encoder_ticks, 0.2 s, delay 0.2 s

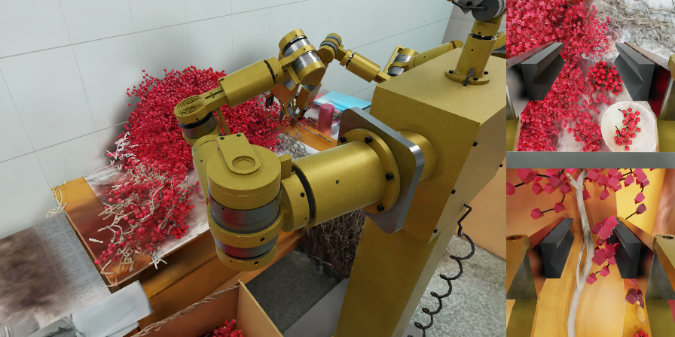R joints -37 62 63 -72 24 96 19, 652 -357 19, 39 -11 -91, 9 -98 16, 32. L joints -1 97 -16 -87 -53 92 -19, 471 -50 245, 51 -38 -77, -86 -21 -46, 47. Camera -253 667 767, 61 -52 -60, -65 -76 0
1625,2751,2762,1227,2322,3138,2261,32,2037,3151,1869,1061,1440,3098,1828,47

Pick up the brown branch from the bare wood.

1625,2756,2761,1233,2318,3137,2263,0,2037,3151,1869,1061,1440,3098,1828,49
